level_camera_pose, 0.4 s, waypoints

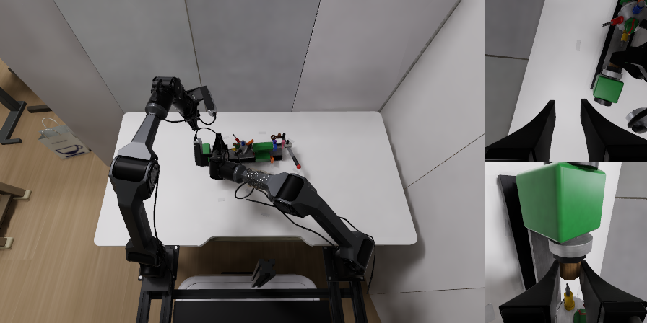R -83 935 529, -3 72 69, -6 -69 72, 21. L -164 781 587, 18 94 29, 36 21 -91, 27. Camera 1012, 0 89 46, 100 0 0
R479734382497572569494431572021 L459695397518594529536521409027

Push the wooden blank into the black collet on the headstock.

R479734382496572569494431572013 L459695397518594529536521409030
